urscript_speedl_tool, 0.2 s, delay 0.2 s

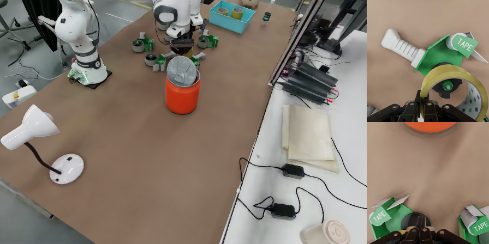R 33 737 1011, 4 100 4, -99 5 -12, 0. L 75 744 1139, 0 100 0, -29 -1 -96, 8. Camera 863, 5 81 58, 100 -6 0

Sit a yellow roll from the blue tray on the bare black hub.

speedl(in_tool([0.000, 0.000, 0.000, 0.00, 0.00, 0.00]), a=5) # right
rq_move(255) # right
speedl(in_tool([0.003, -0.003, 0.003, 0.00, 0.00, 0.00]), a=5) # left
rq_move(255) # left
